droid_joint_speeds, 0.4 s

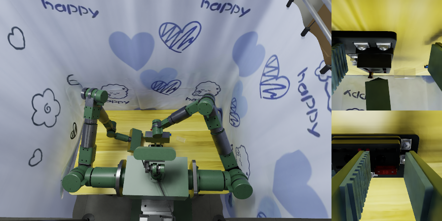R joints -133 -114 160 -103 -36 -48 -84, 270 23 45, -11 1 -99, -1 -100 -1, 28. L joints -34 98 -107 130 -114 45 11, 280 86 22, 0 -80 -60, 100 0 -1, 66. Camera -158 -47 1252, 50 2 -86, 3 -100 -1

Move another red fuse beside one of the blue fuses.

[0.03, 0.03, 0.03, -0.01, 0.02, -0.03, 0.00, 0.69, 0.00, 0.00, 0.00, 0.00, 0.00, 0.00, 0.00, 0.23]
